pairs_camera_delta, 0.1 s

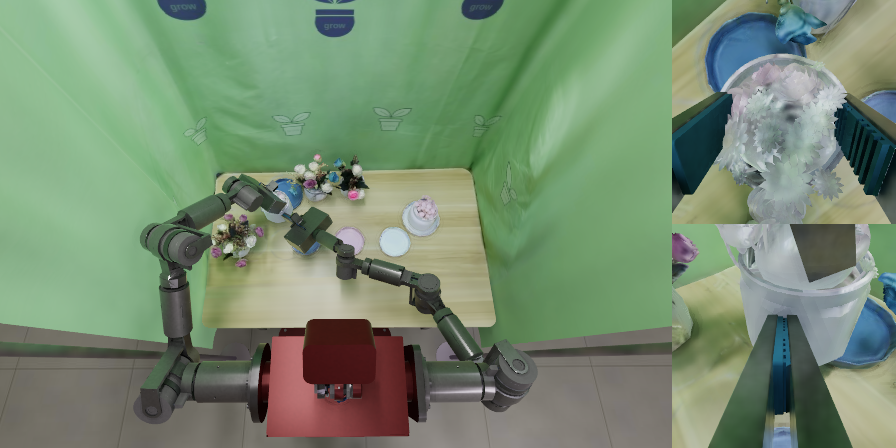R -175 -24 1235, -69 -35 64, 63 -71 30, 0. L -209 -87 1220, 23 5 97, 78 59 -21, 57. Camera 1246, 1 -37 -93

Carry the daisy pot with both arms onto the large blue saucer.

R: position x=+3 y=-11 z=+4 rotation rx=+0.1 ry=+0.3 rz=+0.8 | L: position x=+4 y=-10 z=+5 rotation rx=-0.3 ry=+0.5 rz=-0.5 grip=-39
